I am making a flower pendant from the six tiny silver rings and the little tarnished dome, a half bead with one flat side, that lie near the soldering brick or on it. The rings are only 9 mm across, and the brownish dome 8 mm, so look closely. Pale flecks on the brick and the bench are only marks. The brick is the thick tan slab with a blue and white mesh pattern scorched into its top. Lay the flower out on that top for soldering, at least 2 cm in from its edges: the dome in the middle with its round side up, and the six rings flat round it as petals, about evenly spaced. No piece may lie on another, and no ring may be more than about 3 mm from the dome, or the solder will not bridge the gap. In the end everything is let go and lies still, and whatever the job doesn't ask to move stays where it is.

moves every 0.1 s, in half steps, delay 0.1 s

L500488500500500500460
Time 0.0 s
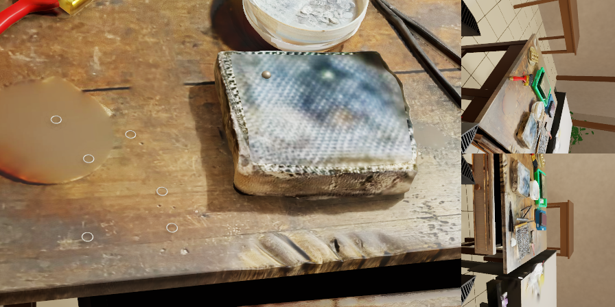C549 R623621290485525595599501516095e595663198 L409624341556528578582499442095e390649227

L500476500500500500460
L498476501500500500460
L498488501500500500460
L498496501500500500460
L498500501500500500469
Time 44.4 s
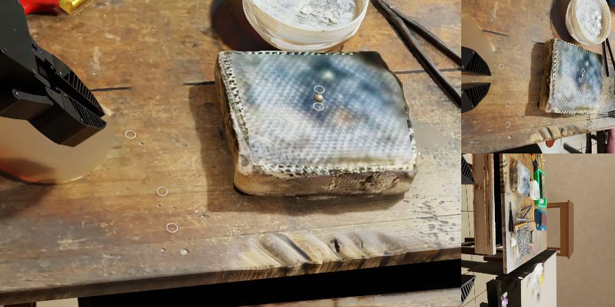C549 R623621290485525595599501516095e595663198 L498668396561577516526500403008e404605326

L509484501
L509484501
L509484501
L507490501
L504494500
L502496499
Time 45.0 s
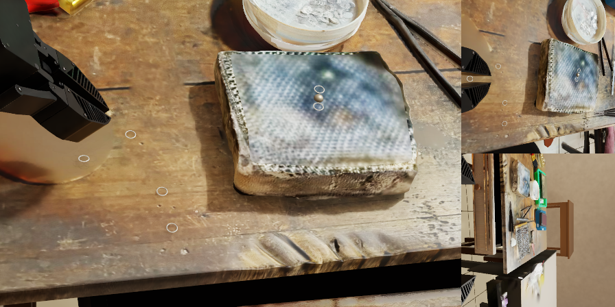C549 R623621290485525595599501516095e595663198 L498666396562577516525500403008e404605326

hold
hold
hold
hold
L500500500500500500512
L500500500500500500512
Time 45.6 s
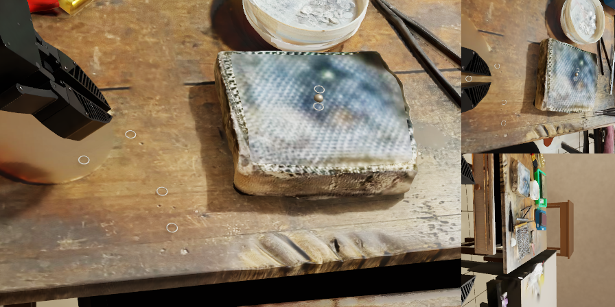C549 R623621290485525595599501516095e595663198 L499666396562576516525500403008e404605326

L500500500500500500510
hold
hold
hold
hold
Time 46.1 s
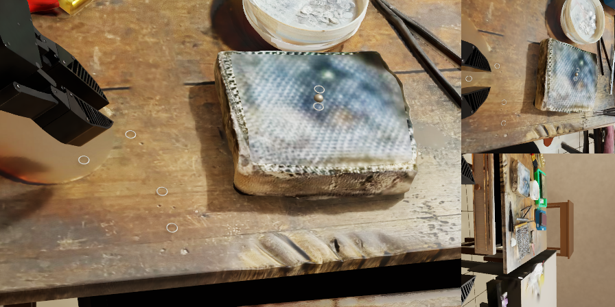C549 R623621290485525595599501516095e595663198 L499666396562576516525500403019e405605326

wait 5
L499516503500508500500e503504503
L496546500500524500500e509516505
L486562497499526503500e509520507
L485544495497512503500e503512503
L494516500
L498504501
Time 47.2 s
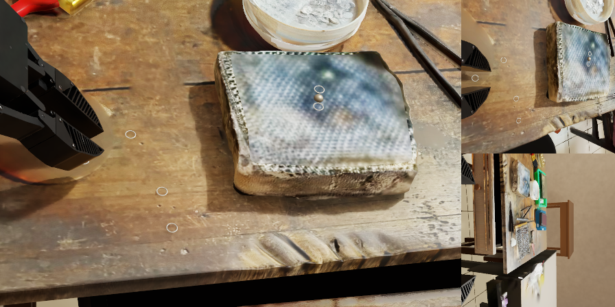C549 R623621290485525595599501516095e595663198 L498673395564576507511500401019e406608327

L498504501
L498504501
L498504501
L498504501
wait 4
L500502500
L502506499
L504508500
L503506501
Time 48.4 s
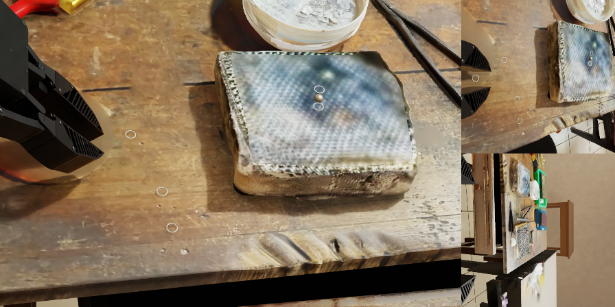C549 R623621290485525595599501516095e595663198 L498675395564577506511500401019e406608327

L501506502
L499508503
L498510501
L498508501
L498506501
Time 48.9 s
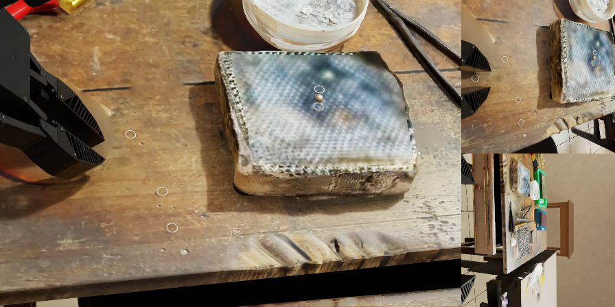C549 R623621290485525595599501516095e595663198 L498676395564577506511499401019e406609328

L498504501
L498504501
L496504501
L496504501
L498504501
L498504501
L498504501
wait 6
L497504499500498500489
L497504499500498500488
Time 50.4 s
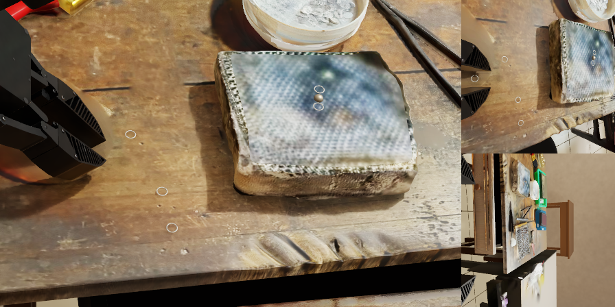C549 R623621290485525595599501516095e595663198 L498676396564576507511500401019e406609328

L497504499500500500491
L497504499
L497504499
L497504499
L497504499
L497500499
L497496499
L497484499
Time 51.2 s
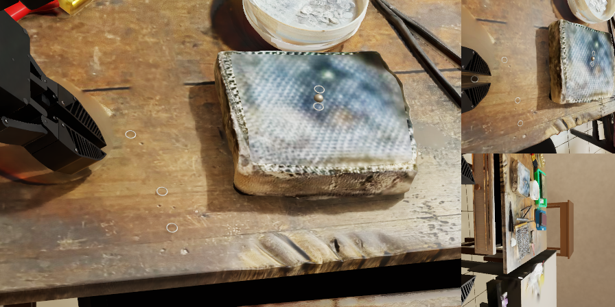C549 R623621290485525595599501516095e595663198 L498676396564576507511500401008e406609327

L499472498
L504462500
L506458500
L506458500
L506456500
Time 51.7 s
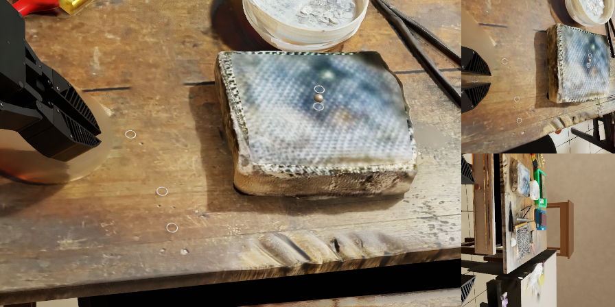C549 R623621290485525595599501516095e595663198 L497672395563577507512500401008e406607327

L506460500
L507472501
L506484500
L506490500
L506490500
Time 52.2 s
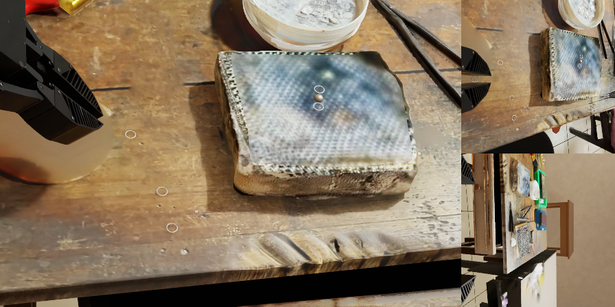C549 R623621290485525595599501516095e595663198 L497667396563577507512500401008e405605327

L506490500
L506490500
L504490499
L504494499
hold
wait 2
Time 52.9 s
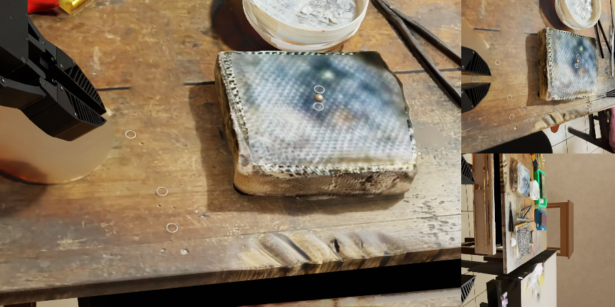C549 R623621290485525595599501516095e595663198 L498666395564576507511500401008e407605327

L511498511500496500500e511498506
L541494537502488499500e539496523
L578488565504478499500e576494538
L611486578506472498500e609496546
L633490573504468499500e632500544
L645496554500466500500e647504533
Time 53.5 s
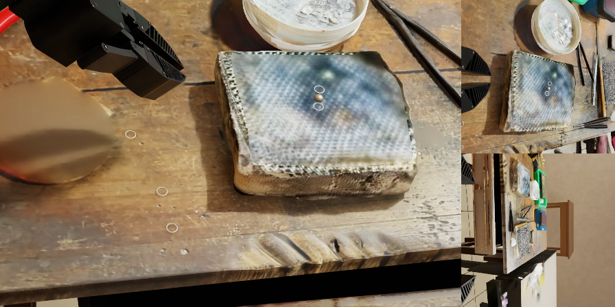C549 R623621290485525595599501516095e595663198 L516664409563575521528503404008e423604334

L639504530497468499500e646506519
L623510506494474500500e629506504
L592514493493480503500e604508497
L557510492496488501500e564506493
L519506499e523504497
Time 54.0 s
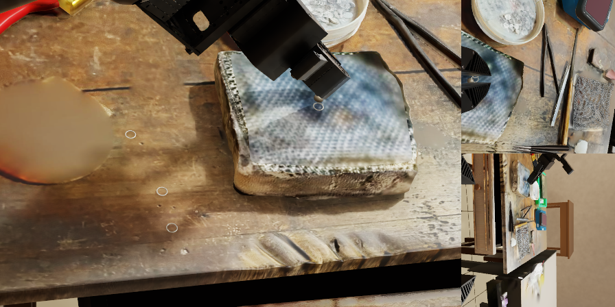C549 R623621290485525595599501516095e595663198 L547664412557576532549500413008e454605337

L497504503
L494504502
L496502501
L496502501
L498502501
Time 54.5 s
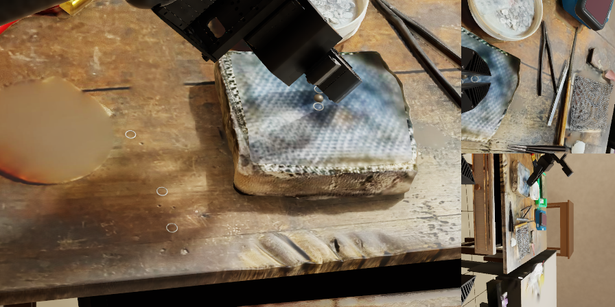C549 R623621290485525595599501516095e595663198 L548665412556576532550500414008e456605337

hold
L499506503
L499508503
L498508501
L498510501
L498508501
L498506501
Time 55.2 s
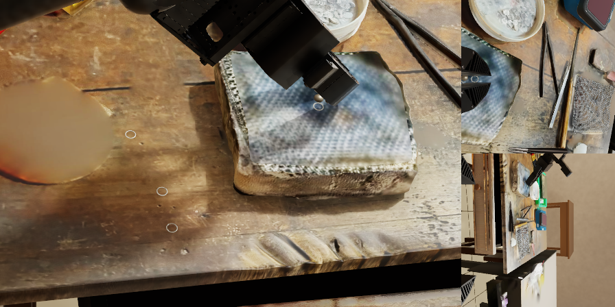C549 R623621290485525595599501516095e595663198 L548666413556576533551500414008e456606337

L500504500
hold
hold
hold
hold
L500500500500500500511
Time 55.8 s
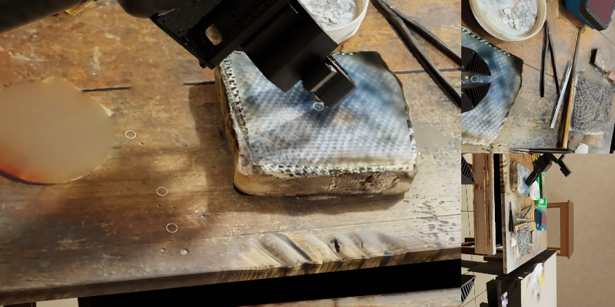C549 R623621290485525595599501516095e595663198 L548667413556576532550500414008e456606337

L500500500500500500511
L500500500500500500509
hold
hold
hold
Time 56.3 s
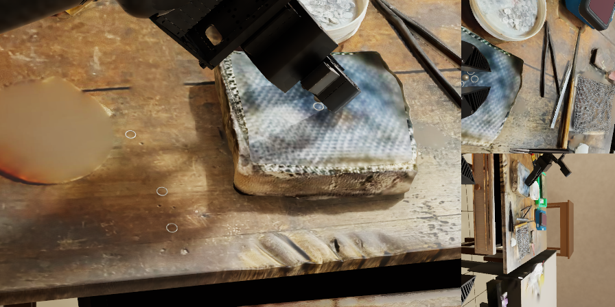C549 R623621290485525595599501516095e595663198 L548667413556576532550500414018e456606337

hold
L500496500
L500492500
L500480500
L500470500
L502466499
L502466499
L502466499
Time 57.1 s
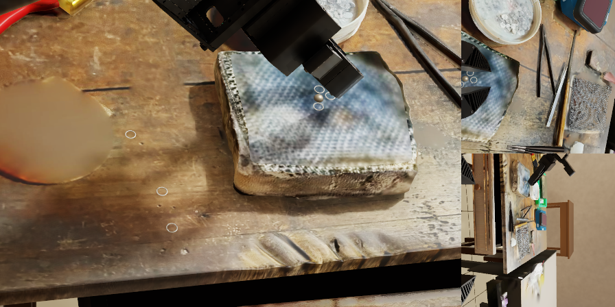C549 R623621290485525595599501516095e595663198 L547662413555577533551500414019e456603337

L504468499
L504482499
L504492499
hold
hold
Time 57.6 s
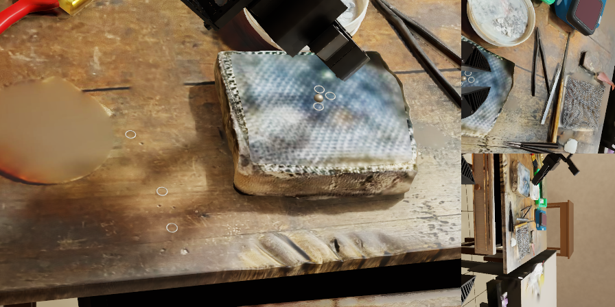C549 R623621290485525595599501516095e595663198 L548658413556576533551500414019e455601337

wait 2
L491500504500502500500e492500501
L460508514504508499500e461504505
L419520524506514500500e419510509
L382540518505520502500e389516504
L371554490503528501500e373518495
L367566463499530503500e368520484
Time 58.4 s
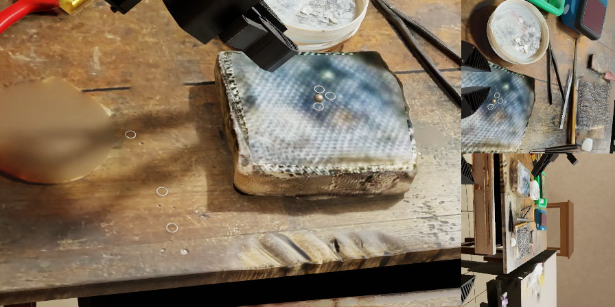C549 R623621290485525595599501516095e595663198 L531662415561575528539503408019e440603337

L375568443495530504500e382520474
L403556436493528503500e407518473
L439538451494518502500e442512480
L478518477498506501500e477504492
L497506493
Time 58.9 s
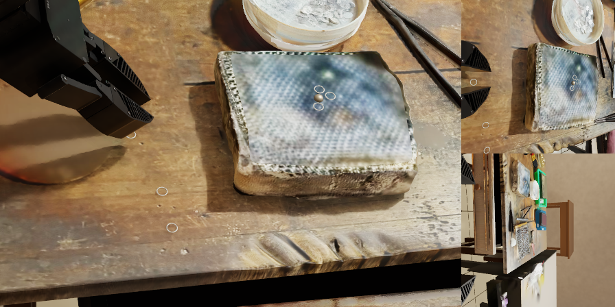C549 R623621290485525595599501516095e595663198 L507674404563576512519500402019e417607333

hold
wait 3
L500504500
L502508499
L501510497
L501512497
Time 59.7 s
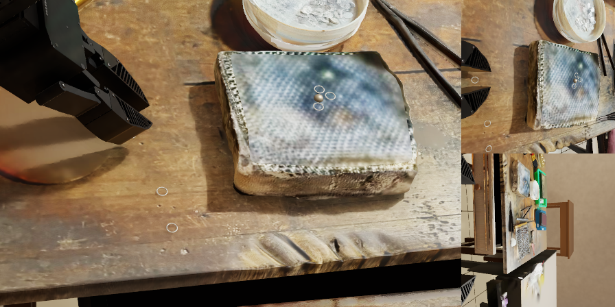C549 R623621290485525595599501516095e595663198 L507674404563576512518500402019e416607332

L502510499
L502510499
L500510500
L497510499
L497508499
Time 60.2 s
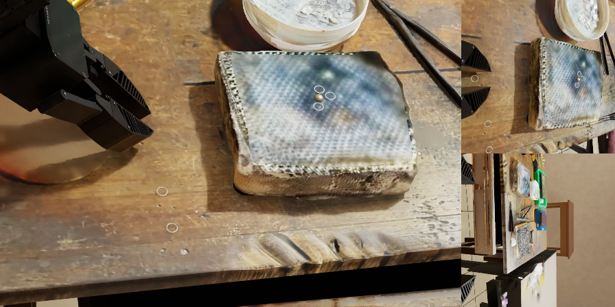C549 R623621290485525595599501516095e595663198 L507676404564576512518500402019e416608333

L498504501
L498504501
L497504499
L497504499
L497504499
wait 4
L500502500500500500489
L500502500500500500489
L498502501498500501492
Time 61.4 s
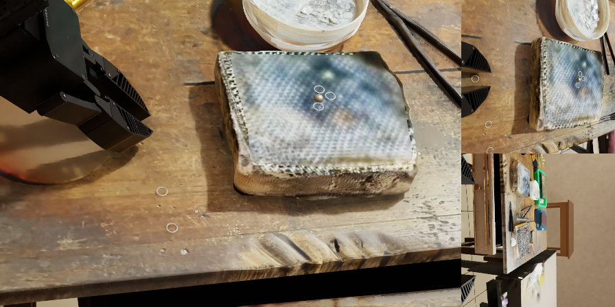C549 R623621290485525595599501516095e595663198 L507676404564576512518500402013e416608332

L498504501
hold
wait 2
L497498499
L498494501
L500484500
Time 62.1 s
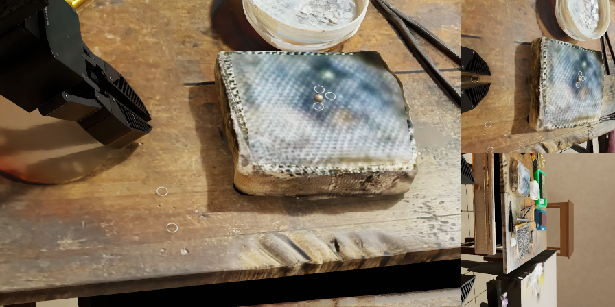C549 R623621290485525595599501516095e595663198 L507676404564576511518500402008e417608333

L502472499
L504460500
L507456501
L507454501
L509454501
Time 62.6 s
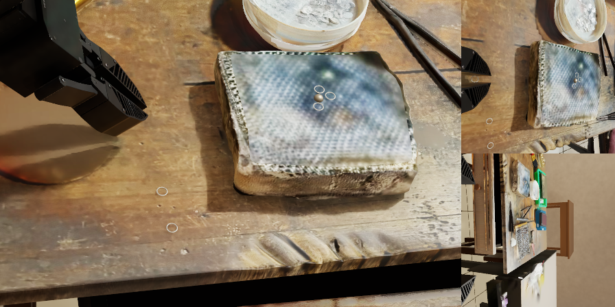C549 R623621290485525595599501516095e595663198 L506672404562577511519499402008e416605332

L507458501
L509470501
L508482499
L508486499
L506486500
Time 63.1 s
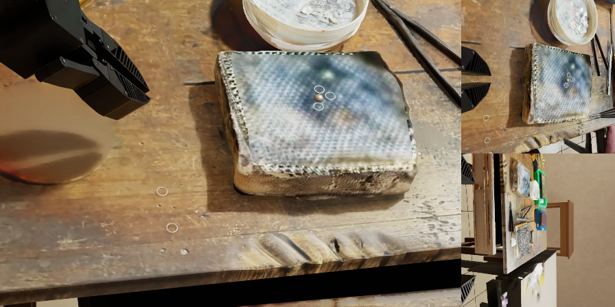C549 R623621290485525595599501516095e595663198 L506668404562577511519499402008e416603332

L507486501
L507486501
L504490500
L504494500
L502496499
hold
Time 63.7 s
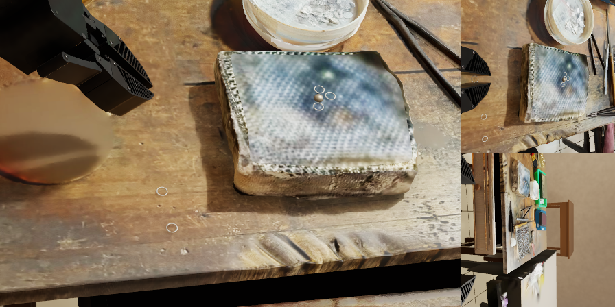C549 R623621290485525595599501516095e595663198 L506666404563577511518499402008e417603332

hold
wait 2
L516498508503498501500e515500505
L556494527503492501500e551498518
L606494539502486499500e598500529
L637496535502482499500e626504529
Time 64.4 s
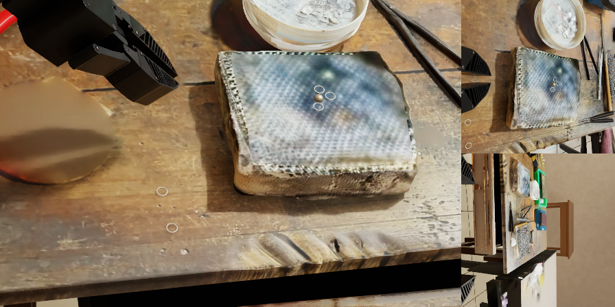C549 R623621290485525595599501516095e595663198 L515665407563576515522501402008e423603334

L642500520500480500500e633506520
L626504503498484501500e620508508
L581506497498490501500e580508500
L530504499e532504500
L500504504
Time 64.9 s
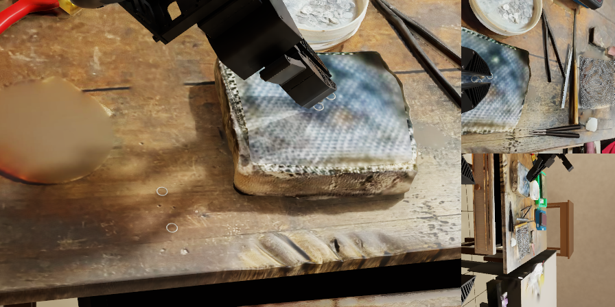C549 R623621290485525595599501516095e595663198 L544665409561576522534500406008e449604338

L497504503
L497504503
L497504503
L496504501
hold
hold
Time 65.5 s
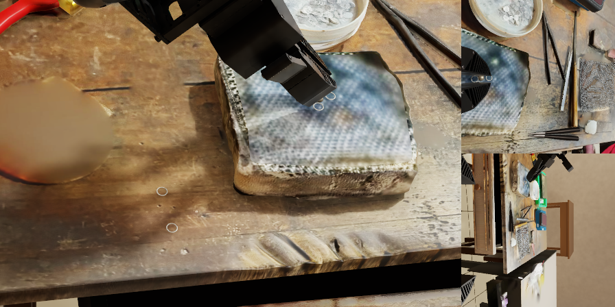C549 R623621290485525595599501516095e595663198 L543665410561576523535500406008e450604338

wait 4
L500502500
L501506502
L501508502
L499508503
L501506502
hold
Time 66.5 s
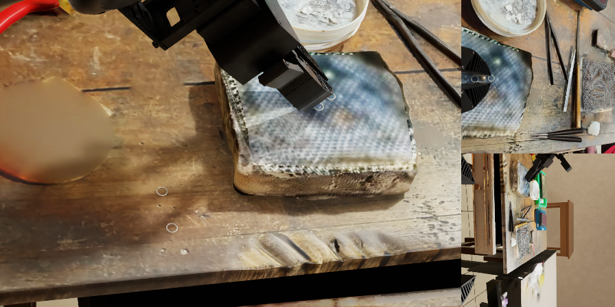C549 R623621290485525595599501516095e595663198 L543667410560577522535500406008e450605338

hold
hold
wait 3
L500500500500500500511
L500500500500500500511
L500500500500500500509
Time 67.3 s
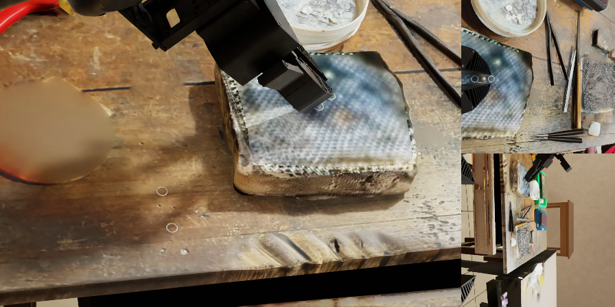C549 R623621290485525595599501516095e595663198 L543667410560577523535500406012e450605338

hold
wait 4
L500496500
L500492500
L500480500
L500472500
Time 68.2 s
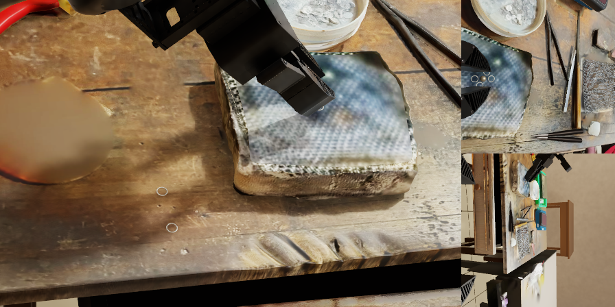C549 R623621290485525595599501516095e595663198 L543666410560577523535500406019e450604338

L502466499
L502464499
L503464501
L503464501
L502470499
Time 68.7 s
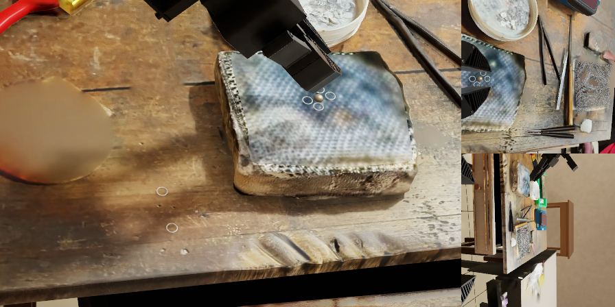C549 R623621290485525595599501516095e595663198 L543659410560577523535501406019e450601337

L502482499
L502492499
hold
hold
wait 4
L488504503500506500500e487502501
